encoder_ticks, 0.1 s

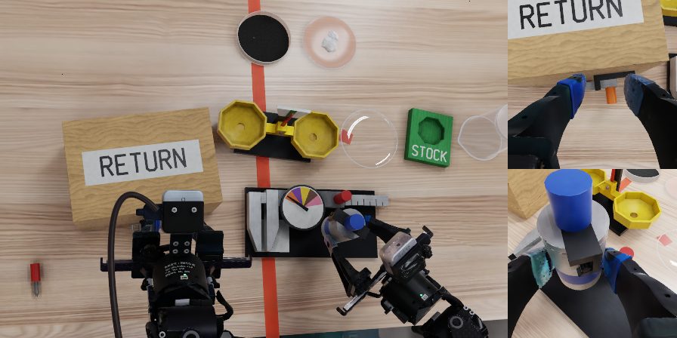R joints -23 27 -19 86 6 15 14, 231 -79 92, 73 57 -38, 62 -79 0, 40. L joints 23 -26 17 121 -16 27 47, 239 152 133, 66 0 -75, 0 -100 0, 33. Camera 152 207 873, 20 -20 -96, -4 -98 20
1792,2359,1828,3027,2118,2216,2212,40,2306,1758,2243,3422,1870,2359,2584,33

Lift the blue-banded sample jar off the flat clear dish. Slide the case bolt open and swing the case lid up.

1792,2359,1828,3027,2118,2216,2212,0,2371,1844,2249,3368,1921,2347,2486,32
